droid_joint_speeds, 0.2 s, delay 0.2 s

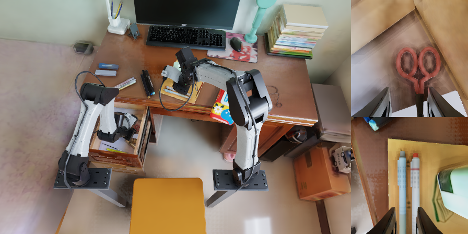R joints 30 113 82 -32 -8 -40, 402 -56 73, 33 34 -88, 91 -36 21, 21. L joints -14 159 42 62 10 15, 328 194 -232, 51 -31 -81, -53 -85 -1, 36. Camera -190 -44 824, 50 -1 -87, 1 -100 1

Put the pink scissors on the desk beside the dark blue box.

[0.00, -0.02, 0.04, -0.07, 0.00, 0.00, 0.79, 0.00, 0.03, 0.02, 0.00, 0.00, 0.00, 0.65]
